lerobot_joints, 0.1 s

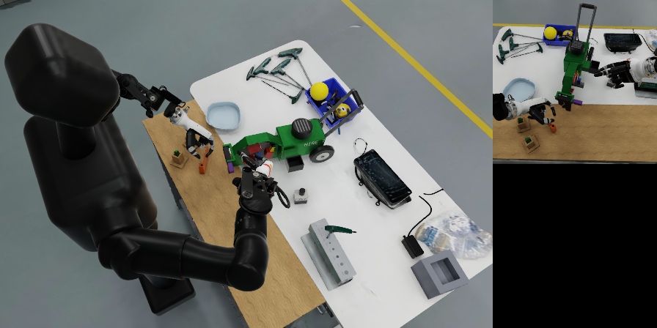R joints 83 -38 -7 98 11 -18 -24, 398 -31 261, 8 99 -14, 70 -16 -70, 65, tips -41 113 188, -39 193 200, -47 126 145, -65 132 133, -87 137 128. L joints -19 40 -36 -100 69 -10 22, 300 113 118, -23 -86 -45, 94 -7 -34, 21, tips 36 110 196, 39 167 208, 41 119 149, 61 124 139, 84 127 136. Camera 92 -569 1270, 24 44 -86, 87 -49 0
{"right_j1.pos": 82.9, "right_j2.pos": -38.1, "right_j3.pos": -6.9, "right_j4.pos": 97.8, "right_j5.pos": 11.3, "right_j6.pos": -18.2, "right_j7.pos": -23.7, "right_grip.pos": 68, "right_thumb_x.pos": -41.0, "right_thumb_y.pos": 112.9, "right_thumb_z.pos": 188.2, "right_index_x.pos": -39.5, "right_index_y.pos": 192.8, "right_index_z.pos": 200.5, "right_middle_x.pos": -46.5, "right_middle_y.pos": 125.7, "right_middle_z.pos": 145.0, "right_ring_x.pos": -65.0, "right_ring_y.pos": 131.6, "right_ring_z.pos": 132.8, "right_little_x.pos": -87.4, "right_little_y.pos": 136.8, "right_little_z.pos": 128.4, "left_j1.pos": -19.2, "left_j2.pos": 40.5, "left_j3.pos": -36.4, "left_j4.pos": -100.5, "left_j5.pos": 68.8, "left_j6.pos": -9.6, "left_j7.pos": 22.2, "left_grip.pos": 21, "left_thumb_x.pos": 36.1, "left_thumb_y.pos": 109.8, "left_thumb_z.pos": 196.2, "left_index_x.pos": 38.7, "left_index_y.pos": 166.6, "left_index_z.pos": 208.0, "left_middle_x.pos": 41.2, "left_middle_y.pos": 119.0, "left_middle_z.pos": 149.1, "left_ring_x.pos": 61.3, "left_ring_y.pos": 123.9, "left_ring_z.pos": 139.2, "left_little_x.pos": 84.2, "left_little_y.pos": 126.7, "left_little_z.pos": 136.2}

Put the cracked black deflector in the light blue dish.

{"right_j1.pos": 82.9, "right_j2.pos": -38.1, "right_j3.pos": -6.9, "right_j4.pos": 97.8, "right_j5.pos": 11.3, "right_j6.pos": -18.2, "right_j7.pos": -23.7, "right_grip.pos": 74, "right_thumb_x.pos": -41.0, "right_thumb_y.pos": 113.7, "right_thumb_z.pos": 188.1, "right_index_x.pos": -39.5, "right_index_y.pos": 192.7, "right_index_z.pos": 200.5, "right_middle_x.pos": -46.5, "right_middle_y.pos": 125.7, "right_middle_z.pos": 145.0, "right_ring_x.pos": -65.0, "right_ring_y.pos": 131.6, "right_ring_z.pos": 132.8, "right_little_x.pos": -87.4, "right_little_y.pos": 136.8, "right_little_z.pos": 128.4, "left_j1.pos": -18.0, "left_j2.pos": 39.3, "left_j3.pos": -38.5, "left_j4.pos": -100.9, "left_j5.pos": 61.0, "left_j6.pos": -8.2, "left_j7.pos": 26.8, "left_grip.pos": 30, "left_thumb_x.pos": 36.1, "left_thumb_y.pos": 109.2, "left_thumb_z.pos": 196.3, "left_index_x.pos": 38.7, "left_index_y.pos": 167.2, "left_index_z.pos": 208.0, "left_middle_x.pos": 41.2, "left_middle_y.pos": 119.0, "left_middle_z.pos": 149.1, "left_ring_x.pos": 61.3, "left_ring_y.pos": 123.9, "left_ring_z.pos": 139.2, "left_little_x.pos": 84.2, "left_little_y.pos": 126.7, "left_little_z.pos": 136.2}
